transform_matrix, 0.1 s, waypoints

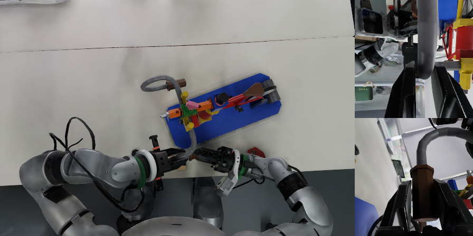R 200 -40 117, 20 96 18, 10 -20 98, 21. L 189 -10 201, 24 -74 -63, 95 32 -2, 12. Camera 176 -7 862, 15 2 -99, 3 -100 -1
right matrix: -0.975 0.099 0.198 0.200 0.175 -0.197 0.965 -0.040 0.134 0.975 0.175 0.117; gripper: 0.021
left matrix: -0.215 0.946 0.241 0.189 0.589 0.322 -0.741 -0.010 -0.779 -0.018 -0.627 0.201; gripper: 0.012

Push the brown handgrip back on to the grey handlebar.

right matrix: -0.979 0.100 0.175 0.199 0.152 -0.201 0.968 -0.041 0.132 0.974 0.182 0.118; gripper: 0.000
left matrix: -0.216 0.948 0.235 0.188 0.592 0.318 -0.740 -0.009 -0.776 -0.021 -0.630 0.202; gripper: 0.000
